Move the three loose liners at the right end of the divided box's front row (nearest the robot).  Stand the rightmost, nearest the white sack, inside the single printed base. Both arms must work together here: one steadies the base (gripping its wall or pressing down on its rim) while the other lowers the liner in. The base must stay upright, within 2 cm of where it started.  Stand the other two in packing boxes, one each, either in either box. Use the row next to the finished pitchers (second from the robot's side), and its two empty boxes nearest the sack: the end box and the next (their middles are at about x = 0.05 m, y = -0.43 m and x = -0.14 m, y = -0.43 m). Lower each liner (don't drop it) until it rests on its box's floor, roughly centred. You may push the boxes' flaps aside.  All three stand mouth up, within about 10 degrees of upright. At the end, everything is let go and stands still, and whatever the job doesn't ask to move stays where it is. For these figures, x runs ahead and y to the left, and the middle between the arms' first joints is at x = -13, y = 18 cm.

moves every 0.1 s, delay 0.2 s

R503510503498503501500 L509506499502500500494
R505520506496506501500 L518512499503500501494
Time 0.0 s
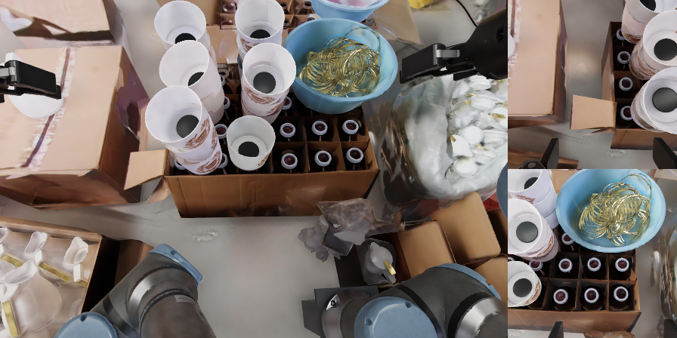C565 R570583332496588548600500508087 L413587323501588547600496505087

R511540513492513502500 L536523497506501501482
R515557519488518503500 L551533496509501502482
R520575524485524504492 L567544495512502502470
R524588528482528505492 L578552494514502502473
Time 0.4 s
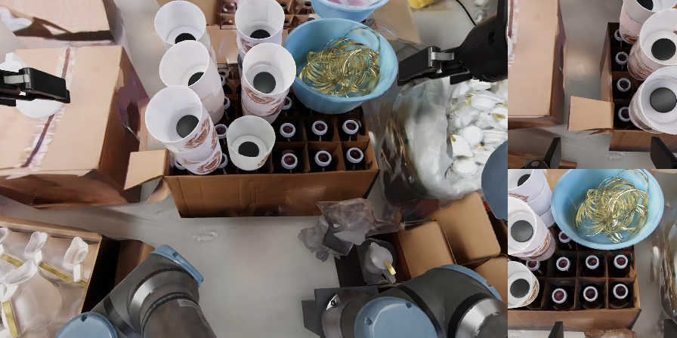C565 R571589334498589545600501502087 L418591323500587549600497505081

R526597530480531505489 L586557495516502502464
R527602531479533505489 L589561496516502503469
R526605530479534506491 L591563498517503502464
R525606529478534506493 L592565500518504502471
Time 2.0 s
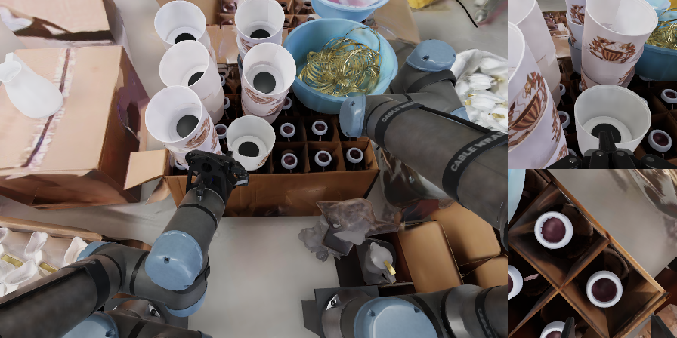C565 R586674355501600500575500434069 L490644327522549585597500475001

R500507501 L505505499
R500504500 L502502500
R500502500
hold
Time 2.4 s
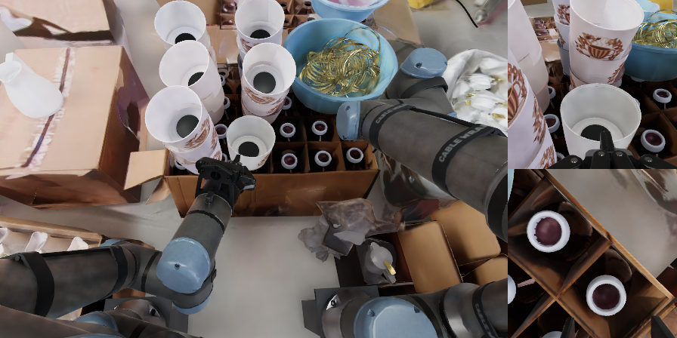C565 R586677355501600500575499434069 L492646327523547585597501474000

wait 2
R500511500
R500521500
R499536500
R499548500
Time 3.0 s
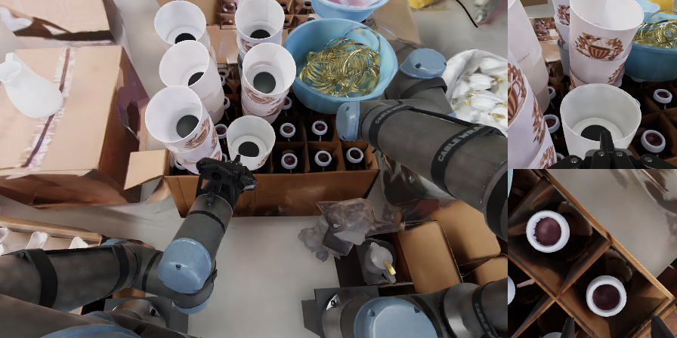C565 R586678355501600500575499434069 L492646327523547585597501474000

R499551500
R499550500
R499542499
R499533499
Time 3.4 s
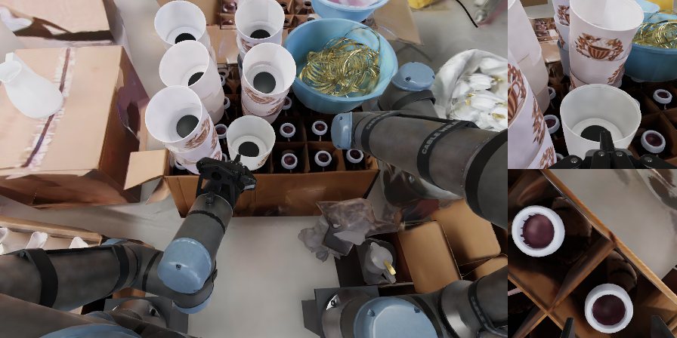C565 R586690355501600500575499433069 L492646327523547585597501474000

R499522499
R499514500
R500507500500500500460
R500504500500500500460
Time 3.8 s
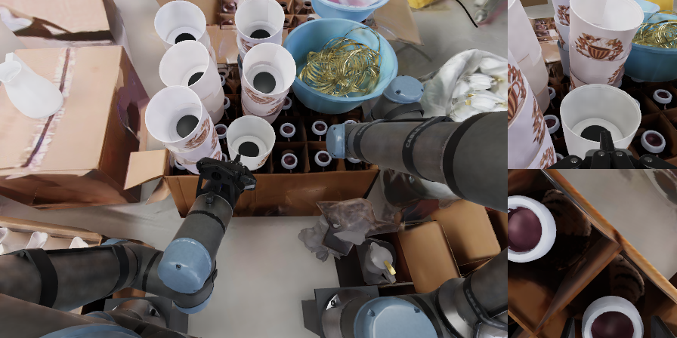C565 R586696355501600500575499433069 L492646327523547585597501474000

R500502500500500500460
hold
R500500500500500500460
R500500500500500500460
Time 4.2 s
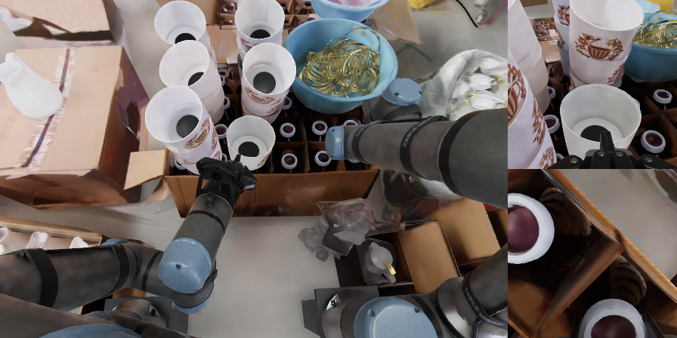C565 R586697355501600500575499433048 L492646327523547585597501474000

R500500500500500500460
R500489500500500500460
R500478500
R500455500
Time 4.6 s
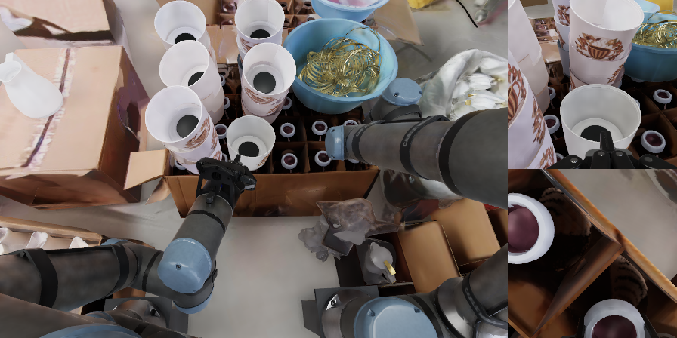C565 R586697355501600500575499433048 L492646327523547585597501474000

R500435502
R500415502
R500400501
R500391501
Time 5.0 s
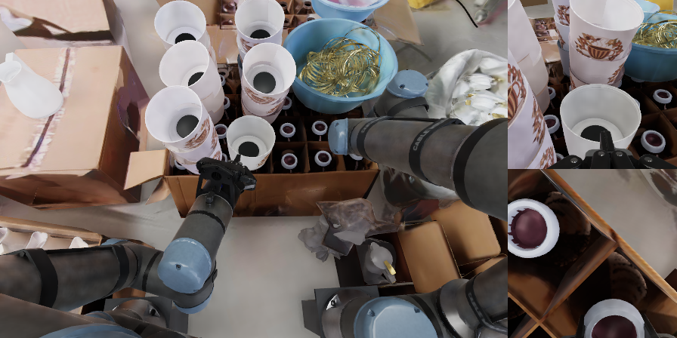C565 R586684355501600499575499433048 L492646327523547585597501474000

R500385500
R500383500
R500381499
R494382498 L503507508
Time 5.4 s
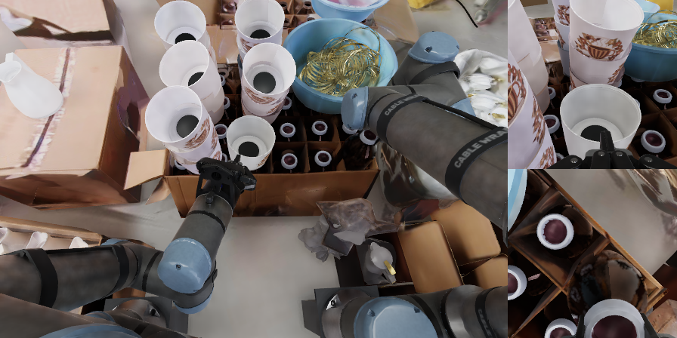C565 R586661355501600499575499433048 L492646327523547585597501474000

R488383496 L505514516
R468392493 L508522528
R450401489502500500490 L511529537
R429421486503500500490 L510532535
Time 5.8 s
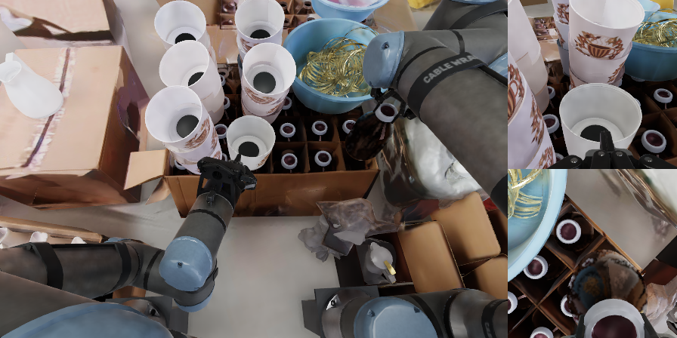C565 R584634355501600499575499433048 L493648329523547585597501474000

R413438483504500499490 L509534530
R401455481504500499490 L506530521
R395466480504500499490 L504525513
R392475482504500499490 L502520507
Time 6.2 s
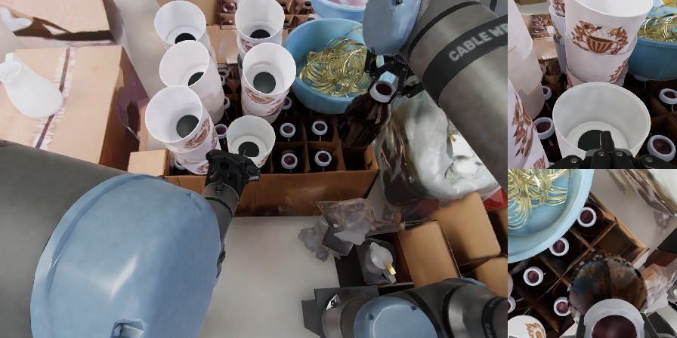C565 R563615352501600502575500433048 L495656337523547585597501474000

R391481484504500499490 L501516504
R397487489503500499490 L501511502
R403491493 L500507501
R409495498 L500504501
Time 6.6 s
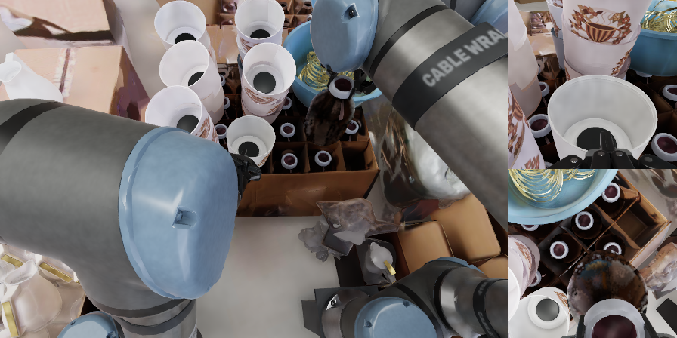C565 R537610348502600504575501433048 L496660339523547585597501474000

R413499502 L500502501
R417502506 L500502501
R419504509
R430505509
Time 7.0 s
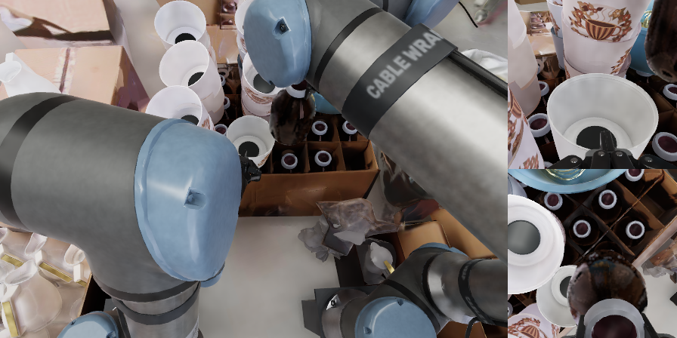C565 R519610348503600505575501433048 L496661339523547586597501474000

R441504508
R459503506
R474501504
R486500503
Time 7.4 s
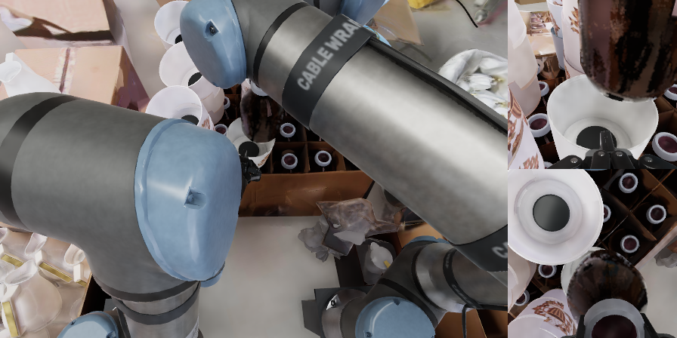C565 R503611350503600505575501433048 L496661339523547586597501474000

R493499502
R497499501
R498498501
R499498501
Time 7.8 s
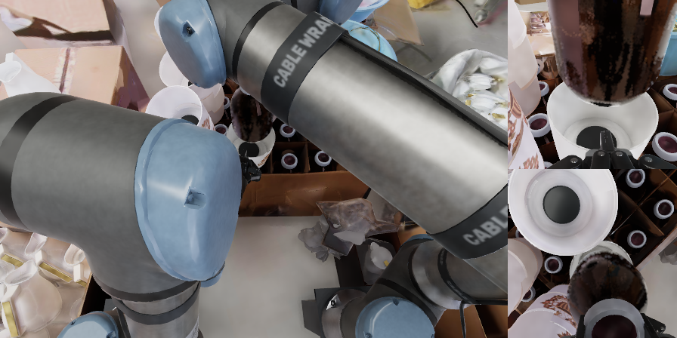C565 R499611351503600505575501433048 L496661339523547586597501474000

R499498501
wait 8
R501511500
R501521501
R502533502499500501490
R503542503
R504549504498500503490
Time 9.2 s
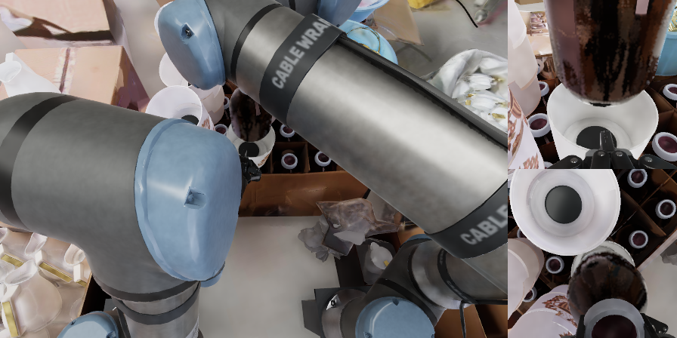C565 R499615351502600505575502433048 L496661339523547586597501474000

R504554504497500504490
R505557504497500505490
R506558503497500506490
R505554503498500506490
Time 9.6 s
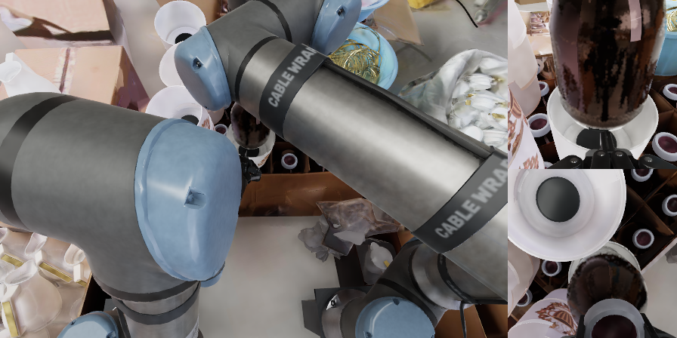C565 R500627353499600503574503433048 L496661339523547586597501474000

R505549502498500505490
R504539501498500504490
R502530500
R502520500
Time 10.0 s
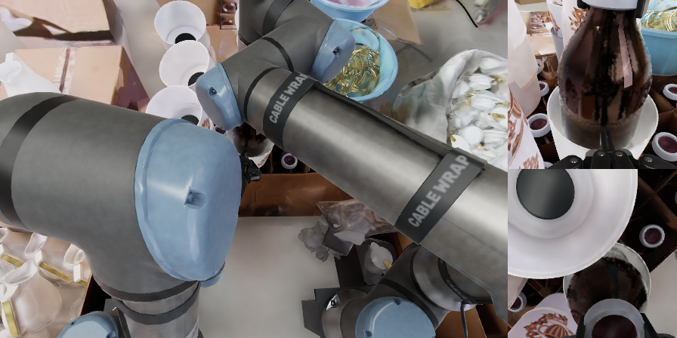C565 R501639353495600502574505433048 L496661339523547586597501474000

R501512500
R501507500
R501504500
R501503500
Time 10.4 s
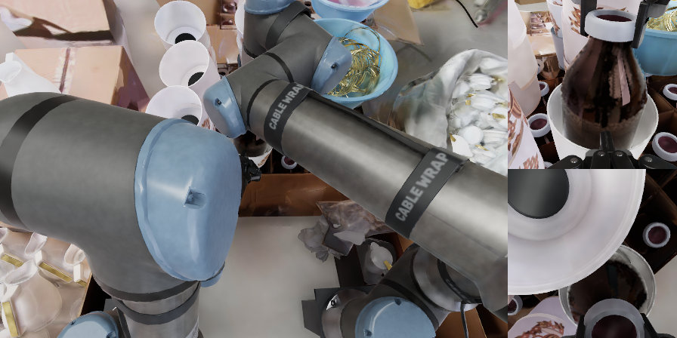C565 R501642353494600501574505433048 L496661339523547586597501474000

R500502499
R500501499
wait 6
R500500499500499500522
R500500500500500500522
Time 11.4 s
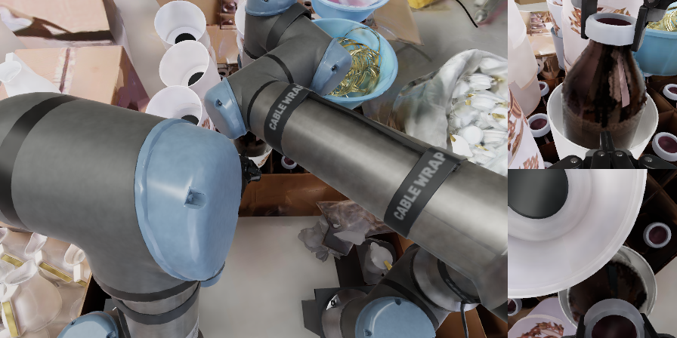C565 R501642353494600501574505433048 L496661339523547586597501474000

R500500500500500500522
R500500500500500500522
R500490500500500500519
R500479500
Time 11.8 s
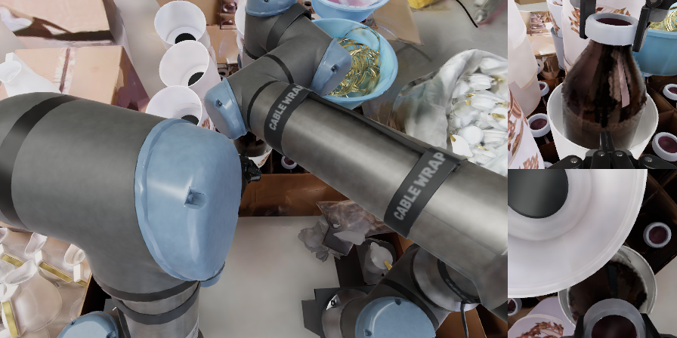C565 R501643353494600501574505433068 L496661339523547586597501474000

R511463499 L499491498
R522450499500500499500 L499480495
R549459497500500498500 L495466482498500500500
R571472495500500497500 L491453470
